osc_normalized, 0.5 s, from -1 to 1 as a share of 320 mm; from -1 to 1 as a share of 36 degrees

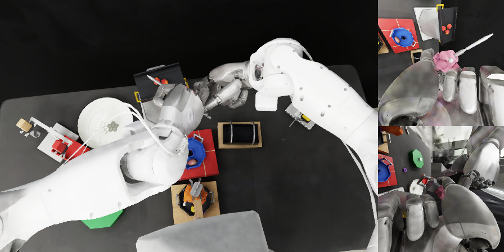R 480 -45 299, -54 76 -37, -66 -11 74, 30, tips -42 -76 198, -40 -115 198, -19 -77 100, 0 -79 94, 19 -84 81. L 499 -9 322, 66 12 -75, 60 -68 42, 75, tips -54 57 200, -53 144 200, -17 76 101, 2 78 95, 21 81 85. Camera 181 25 1073, 32 -5 -95, -16 -99 0

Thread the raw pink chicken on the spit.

[0.000, 0.000, 0.000, 0.000, 0.000, 0.000, 0.68, 0.000, 0.000, 0.000, 0.000, 0.000, 0.000, 0.000, 0.000, 0.000, 0.000, 0.000, 0.000, 0.000, 0.000, 0.000, -0.109, 0.072, 0.195, 0.002, 0.003, -0.003, 0.21, 0.014, 0.030, -0.002, 0.016, -0.036, 0.001, 0.000, 0.000, 0.000, 0.000, 0.000, 0.000, 0.000, 0.000, 0.000]
